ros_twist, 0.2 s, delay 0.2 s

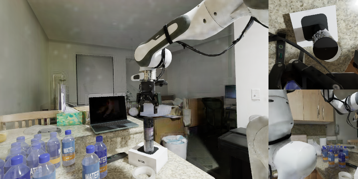R 465 -134 265, 0 1 -100, -100 1 0, 88. Camera 34 399 386, 71 -71 1, -71 -71 -3

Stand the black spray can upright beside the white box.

twist: {linear: {x: 0.001, y: -0.005, z: -0.093}, angular: {x: 0.00, y: 0.00, z: 0.00}}
gripper: {position: 0.087}
